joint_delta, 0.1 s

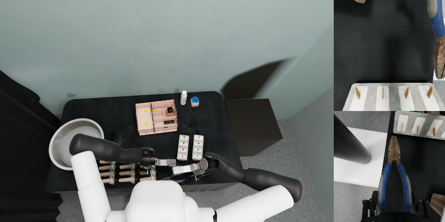R joints 93 73 -125 -130 34 25 35, 217 -113 101, -8 47 -88, 99 16 -1, 65. L joints -105 20 132 -116 -89 53 3, 270 94 56, 0 7 -100, -100 -3 0, 62. Camera 54 -21 1227, 47 -1 -88, -2 -100 0

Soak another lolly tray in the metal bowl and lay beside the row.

R500500500500500500500489 L499499504501503501499459
